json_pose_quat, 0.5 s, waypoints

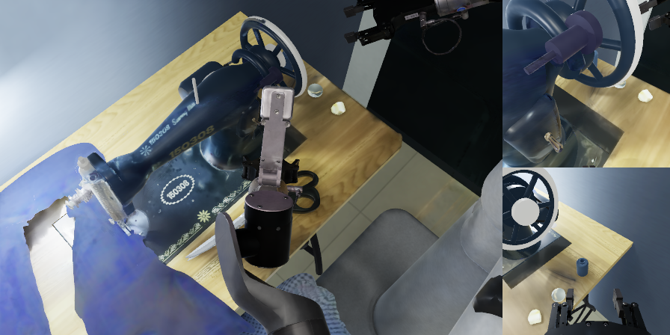R 419 -118 113, 65 60 -47, 68 -73 1, 51. L 358 139 26, 49 -55 -67, -75 -67 0, 1. Camera 93 433 783, 33 -31 -89, -69 -73 0
{"right": {"position": [0.419, -0.118, 0.113], "rotation": [0.185, -0.798, -0.315, -0.480], "gripper": 0.051}, "left": {"position": [0.358, 0.139, 0.026], "rotation": [0.167, 0.835, -0.373, 0.369], "gripper": 0.001}}

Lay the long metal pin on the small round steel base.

{"right": {"position": [0.419, -0.117, 0.114], "rotation": [0.190, -0.796, -0.317, -0.480], "gripper": 0.052}, "left": {"position": [0.347, 0.132, 0.042], "rotation": [0.166, 0.835, -0.371, 0.371], "gripper": 0.000}}
